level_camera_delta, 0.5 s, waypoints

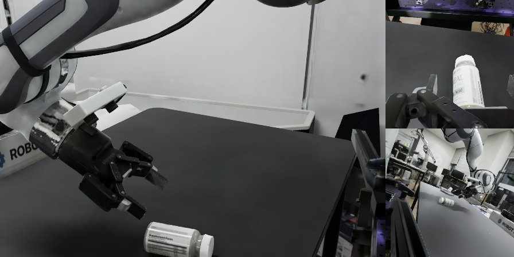R -58 338 572, 82 51 -25, -29 1 -96, 88. Camera 435, 0 35 94, 100 0 0

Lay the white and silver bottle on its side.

R502477496498500499500
